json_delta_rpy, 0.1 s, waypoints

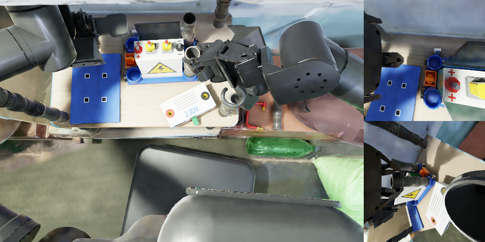R 432 38 153, 44 56 -70, -77 63 1, 37. L 497 338 59, 26 5 -97, -95 -17 -26, 0. Camera 168 55 730, 16 1 -99, 5 -100 0

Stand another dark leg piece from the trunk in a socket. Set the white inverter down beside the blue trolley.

{"right": {"position": {"x": -1.1, "y": -0.3, "z": -6.2}, "rotation": {"roll": 0.1, "pitch": 0.3, "yaw": 0.0}, "grip": 0.25}, "left": {"position": {"x": -0.5, "y": -0.4, "z": 0.0}, "rotation": {"roll": 0.1, "pitch": 0.1, "yaw": 0.0}}}
